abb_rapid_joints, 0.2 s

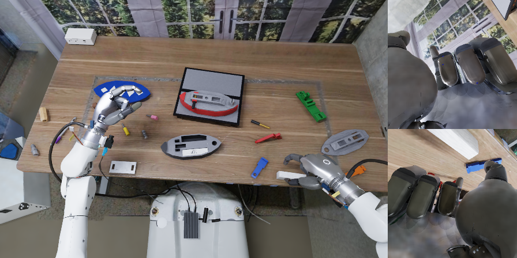R joints -103 -30 34 -116 -31 35 24, 318 -326 75, 6 34 -94, -99 15 -1, 46, tips -71 -136 228, -70 -194 229, -31 -144 132, -12 -150 120, 3 -158 114. L joints 68 13 -10 -97 -15 -23 -32, 498 168 270, 11 -99 7, 99 11 -12, 38, tips -70 141 222, -69 189 223, -29 146 128, -12 151 120, 5 160 111. Camera 121 -9 855, 42 1 -91, 0 -100 -2
T_ROB_R: MoveAbsJ [-103.3,-30.3,33.7,-116.1,-31.2,34.8,23.8], vmax, fine, tool0;
T_ROB_R: g_MoveTo 46.1;
T_ROB_R: Set_thumb [-71.2,-136.1,228.4];
T_ROB_R: Set_index [-70.4,-193.8,229.1];
T_ROB_R: Set_middle [-31.1,-144.4,131.6];
T_ROB_R: Set_ring [-12.2,-150.1,119.5];
T_ROB_R: Set_little [2.7,-158.0,114.4];
T_ROB_L: MoveAbsJ [68.1,13.3,-9.7,-96.8,-15.5,-23.3,-31.6], vmax, fine, tool0;
T_ROB_L: g_MoveTo 37.7;
T_ROB_L: Set_thumb [-69.6,140.8,222.4];
T_ROB_L: Set_index [-68.6,189.0,222.9];
T_ROB_L: Set_middle [-29.2,145.9,128.5];
T_ROB_L: Set_ring [-11.5,151.3,120.5];
T_ROB_L: Set_little [4.6,160.3,111.3];

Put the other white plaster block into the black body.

T_ROB_R: MoveAbsJ [-103.3,-30.3,33.7,-116.1,-31.3,34.8,23.8], vmax, fine, tool0;
T_ROB_R: g_MoveTo 48.4;
T_ROB_R: Set_thumb [-71.1,-136.4,228.4];
T_ROB_R: Set_index [-70.3,-193.5,229.1];
T_ROB_L: g_MoveTo 39.7;
T_ROB_L: Set_thumb [-69.5,141.1,222.4];
T_ROB_L: Set_index [-68.3,188.3,222.8];
